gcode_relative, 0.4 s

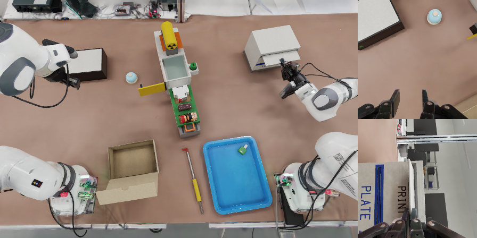R 566 -502 143, 91 42 0, 0 -1 100, 3. L 348 453 304, 15 -3 -99, -33 -94 -2, 34. Camera -86 18 1053, 35 1 -94, -1 -100 -1

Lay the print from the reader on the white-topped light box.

T1 G91 G1 X-23.8 Y-4.3 Z-0.2 A0.0 B0.0 C0.0 S0.0
T2 G91 G1 X25.9 Y-30.6 Z17.7 A10.1 B-10.0 C-34.5 S33.4
